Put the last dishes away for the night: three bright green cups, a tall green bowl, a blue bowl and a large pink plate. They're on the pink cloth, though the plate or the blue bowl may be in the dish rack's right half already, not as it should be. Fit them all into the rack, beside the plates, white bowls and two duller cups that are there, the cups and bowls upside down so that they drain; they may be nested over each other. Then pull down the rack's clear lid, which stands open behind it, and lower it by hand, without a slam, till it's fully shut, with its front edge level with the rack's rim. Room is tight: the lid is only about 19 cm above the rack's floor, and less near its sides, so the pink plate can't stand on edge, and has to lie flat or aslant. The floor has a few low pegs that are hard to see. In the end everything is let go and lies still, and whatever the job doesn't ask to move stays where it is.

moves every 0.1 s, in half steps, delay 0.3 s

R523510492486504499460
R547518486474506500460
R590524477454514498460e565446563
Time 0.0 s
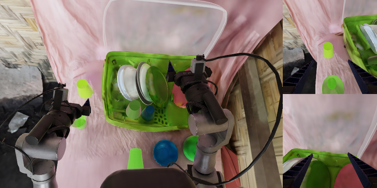C567 R557657353484525596599498517104e575681241 L450692322513558580599496487104e439688216

R624538466433522495460e583418582
R642532463431526491469
R637534461433526493485
R604524470450520496500e602390520
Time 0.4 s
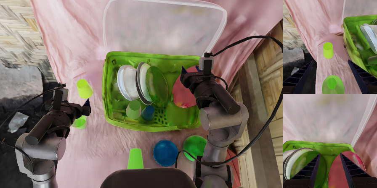C567 R569664348491551586599501510050e583673248 L450692322513558580599496487104e439688216

R578518476463514493500e577410504
R535512489482506495500
R512504499
hold
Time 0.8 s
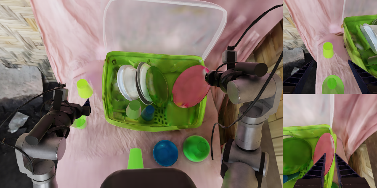C567 R593670341505581558600498495028e601654258 L450692322513558580599496487104e439688216

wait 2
R497518514502498498500
R496538528
R499556532500498498500
R505560536e510496495
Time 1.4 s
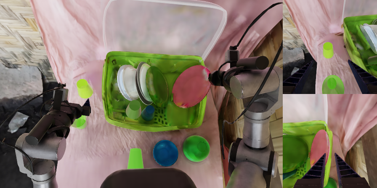C567 R596671341507584555600496493028e604649258 L450692322513558580599496487104e439688216

R504546524e516486495
R509530511
R502514504498500498472
R502506500500500498472
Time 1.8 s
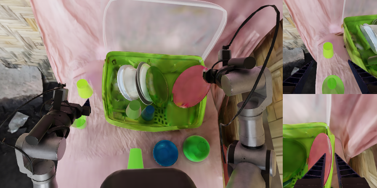C567 R596680348507583556600495495028e604650258 L450692322513558580599496487104e439688216

R500500500500500500485
Re508490497
Re508490497
hold
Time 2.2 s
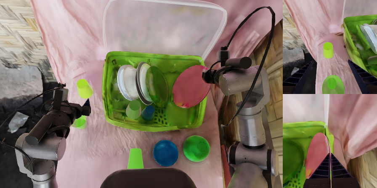C567 R597683349508583555600494494005e604650257 L450692322513558580599496487104e439688216

hold
hold
R498488500 L508480501495502490460
R500478500 L514460503488506481460
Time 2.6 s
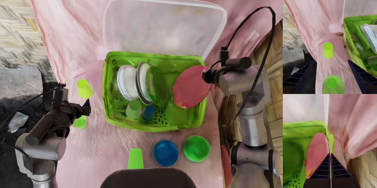C567 R597683349508583555600494494005e605649257 L450692322513558580599496487104e439688217

R506454500 L523414508479510466460e439460617
R510434501 L531386510470514452460e432432650
R496416498504498506496e523446506 L531364516466516449469
R479414490507498511496e528446498 L535362515460516445484
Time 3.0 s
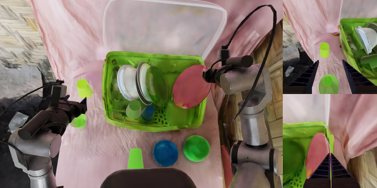C567 R596681348508584554600494495005e606647258 L454687321523562575597484484065e436685225

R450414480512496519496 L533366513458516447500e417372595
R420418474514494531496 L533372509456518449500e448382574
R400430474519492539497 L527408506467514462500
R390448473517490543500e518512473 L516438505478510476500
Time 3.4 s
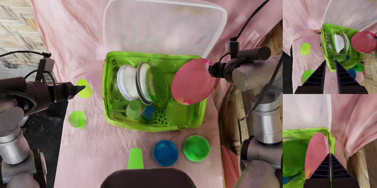C567 R593665347501582557600502496004e609639259 L462660322556564552581443483028e421667251

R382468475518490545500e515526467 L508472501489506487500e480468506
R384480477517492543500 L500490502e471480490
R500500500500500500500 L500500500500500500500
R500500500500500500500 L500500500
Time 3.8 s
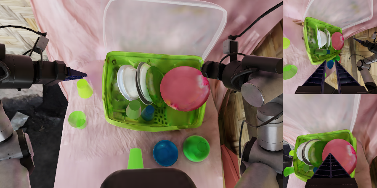C567 R570652341474571565595531504000e610641256 L467643323575557533563423490028e415651261

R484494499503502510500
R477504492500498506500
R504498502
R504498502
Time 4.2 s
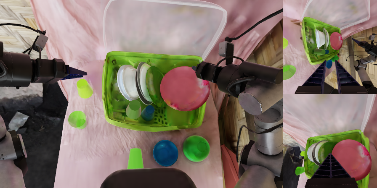C567 R562651340465565568591541508000e610644254 L467642323576556532562422490028e412649261

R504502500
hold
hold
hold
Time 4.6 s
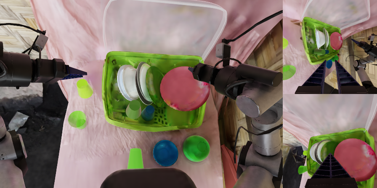C567 R560650340464564568590542508000e610646254 L467642323576556532562422489028e412649260

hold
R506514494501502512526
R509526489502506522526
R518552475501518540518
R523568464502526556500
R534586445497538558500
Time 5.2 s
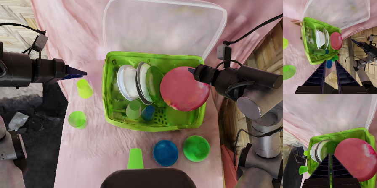C567 R561652339462562568588546507015e610650250 L467642323576556532562422489028e412649260

R541588435492548555500
R546582420479552540500
R551576408468552531500
R551556404461542517500
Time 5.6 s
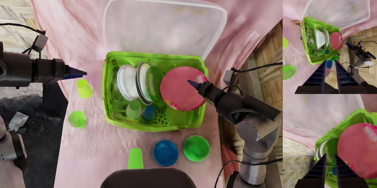C567 R566667331457547577564576489025e605669229 L467642323576556532562422489028e412649260

R550548402455534512500
R541526431468522505500
R528516452478512502500
R514506477488506501500
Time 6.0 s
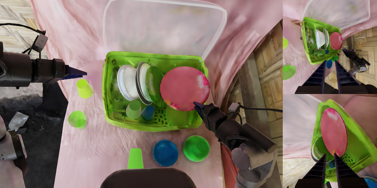C567 R576682312474560575538578451025e598676209 L467642323576556532562422489028e412649260

R508500493
hold
hold
hold
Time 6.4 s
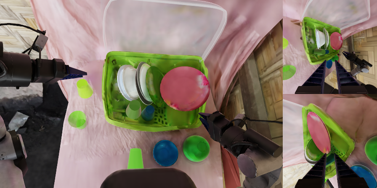C567 R581685303479570568532571437025e601674206 L467642323576556532562422489028e412649260

R499510512502500500500
R494524523
R485542539502498500500
R482550550
R479546544
R483536535
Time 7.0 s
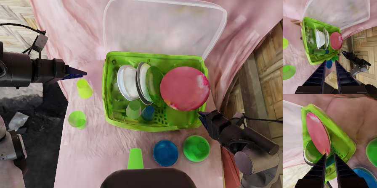C567 R580689306480569569533571438025e599675207 L467642323576556532562422489028e412649260

R490522523
R493512513
R497504508502500502475
R496502504502500502475
